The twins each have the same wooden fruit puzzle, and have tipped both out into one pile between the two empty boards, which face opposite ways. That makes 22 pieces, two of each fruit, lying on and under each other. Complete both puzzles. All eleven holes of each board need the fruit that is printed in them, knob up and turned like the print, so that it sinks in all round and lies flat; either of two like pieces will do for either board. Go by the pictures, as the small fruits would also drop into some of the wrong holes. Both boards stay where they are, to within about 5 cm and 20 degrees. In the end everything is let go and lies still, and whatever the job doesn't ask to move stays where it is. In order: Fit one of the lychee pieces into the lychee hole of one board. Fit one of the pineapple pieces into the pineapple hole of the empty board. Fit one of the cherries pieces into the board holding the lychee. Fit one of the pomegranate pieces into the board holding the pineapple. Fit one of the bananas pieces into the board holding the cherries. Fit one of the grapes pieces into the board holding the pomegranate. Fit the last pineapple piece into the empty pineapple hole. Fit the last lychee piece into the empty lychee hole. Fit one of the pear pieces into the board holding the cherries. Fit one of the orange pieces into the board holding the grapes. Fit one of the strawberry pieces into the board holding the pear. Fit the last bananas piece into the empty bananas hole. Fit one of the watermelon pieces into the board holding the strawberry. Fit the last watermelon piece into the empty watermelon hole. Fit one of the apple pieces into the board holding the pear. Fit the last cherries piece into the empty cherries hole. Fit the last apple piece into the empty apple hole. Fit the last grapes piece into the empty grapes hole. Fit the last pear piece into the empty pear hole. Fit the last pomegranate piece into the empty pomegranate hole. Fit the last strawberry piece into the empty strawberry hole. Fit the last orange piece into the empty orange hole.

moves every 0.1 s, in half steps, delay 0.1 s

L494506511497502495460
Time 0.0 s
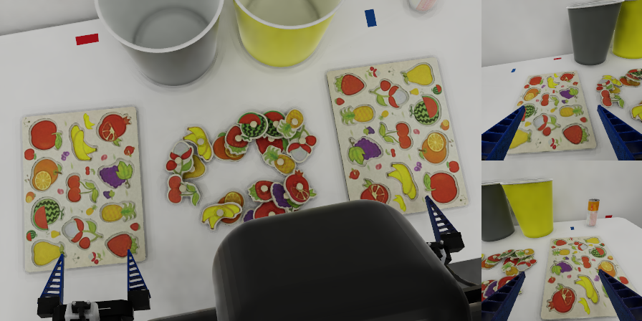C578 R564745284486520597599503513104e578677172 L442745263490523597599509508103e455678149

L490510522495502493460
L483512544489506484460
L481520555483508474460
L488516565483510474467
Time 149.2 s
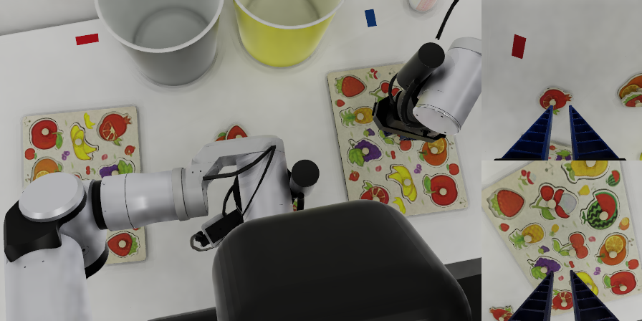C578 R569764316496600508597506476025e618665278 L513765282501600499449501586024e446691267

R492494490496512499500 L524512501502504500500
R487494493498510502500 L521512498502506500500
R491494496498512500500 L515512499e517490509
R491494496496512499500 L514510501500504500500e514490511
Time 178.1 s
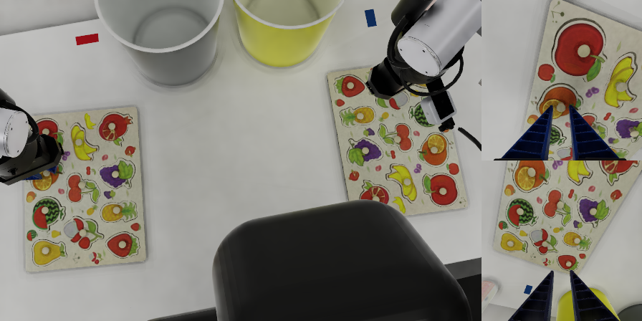C578 R563753334500600500416500446024e609676282 L410776300502600501591498540025e403674245

L509462494
L519454485
L526454479
L530460473
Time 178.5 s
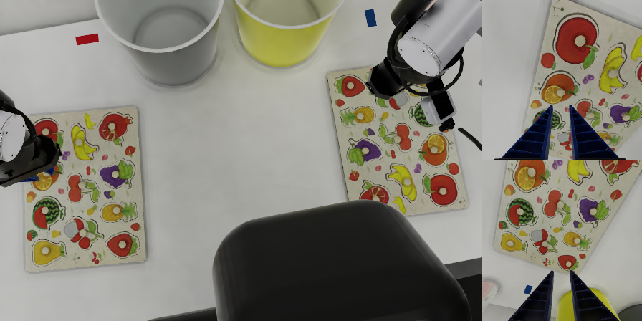C578 R563753334500600500416500446025e609676282 L411769298501600501591498541025e400669242

L527464475
L525466478
L522466482
L520464481
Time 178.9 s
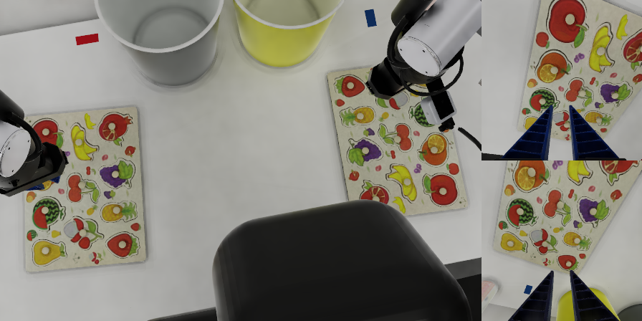C578 R563753334500600500416500446025e609676282 L416762293502600501591498541025e396664238

L515462487
L512458492
L506472499
L504490501
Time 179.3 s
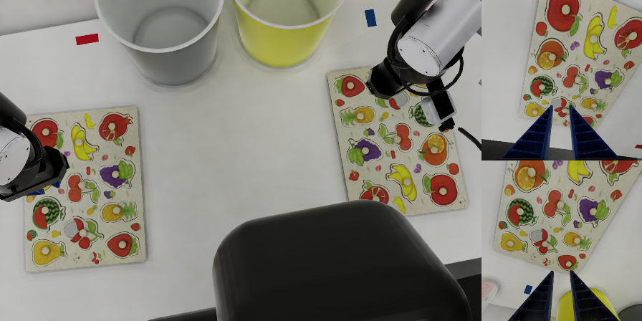C578 R563753334500600500416500446025e609676282 L418755290502600501591498540025e395660236

hold
hold
hold
hold
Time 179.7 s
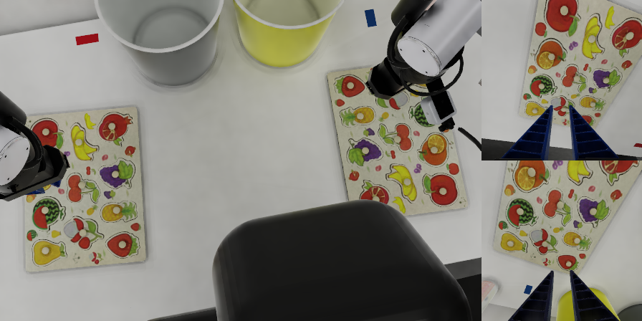C578 R563753334500600500416500446025e609676282 L419754290502600501592498540025e395659236

hold
hold
hold
hold
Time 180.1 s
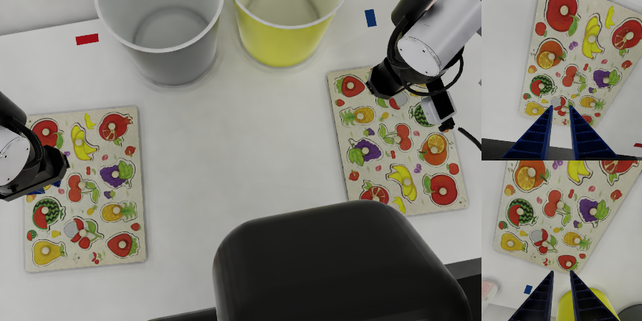C578 R563753334500600500416500446025e609676282 L419754290502600501591498540025e395659236

hold
hold
hold
hold
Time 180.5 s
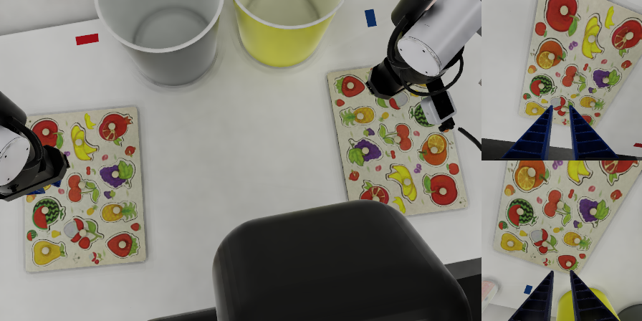C578 R563753334500600500416500446025e609676282 L419754290502600501591498540025e395659236

hold
hold
hold
hold
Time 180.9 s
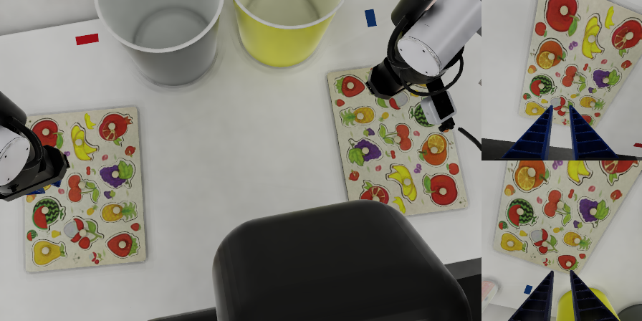C578 R563753334500600500416500446025e609676282 L419754290502600501591498540025e395659236

done
